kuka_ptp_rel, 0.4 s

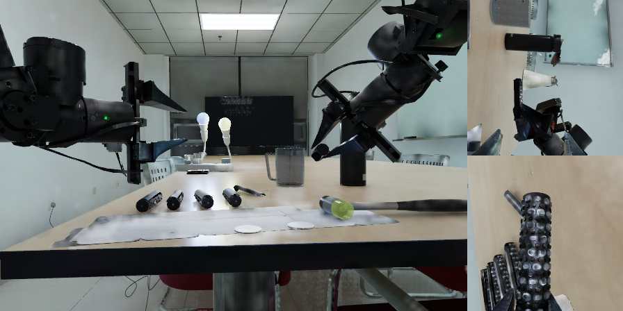R joints 7 107 71 -7 -27 47, 480 -160 98, 58 54 -61, -21 -62 -75, 20. L joints -18 111 43 68 29 -90, 429 82 137, 70 -72 0, 2 1 100, 41. Camera -46 -13 97, 100 2 -2, 2 -100 -1

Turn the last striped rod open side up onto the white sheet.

R: PTP_REL {A1 3.55, A2 -1.46, A3 -7.89, A4 15.17, A5 -5.91, A6 9.84}
R: GRIP(0.0)
L: PTP_REL {A1 -0.64, A2 0.95, A3 1.56, A4 -0.60, A5 -0.61, A6 0.01}
L: GRIP(41.7)
